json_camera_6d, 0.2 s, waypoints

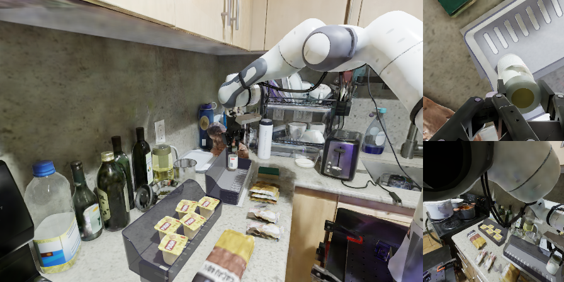R 106 38 1072, 2 95 32, -77 22 -61, 42. Camera 487, 1 -95 -31
{"arm": {"position": [0.106, 0.038, 1.072], "rotation": [0.643, 0.234, -0.730, -0.766, 0.215, -0.606], "gripper": 0.042}}

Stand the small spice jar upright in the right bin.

{"arm": {"position": [0.100, 0.043, 1.083], "rotation": [0.635, 0.260, -0.727, -0.772, 0.195, -0.605], "gripper": 0.002}}
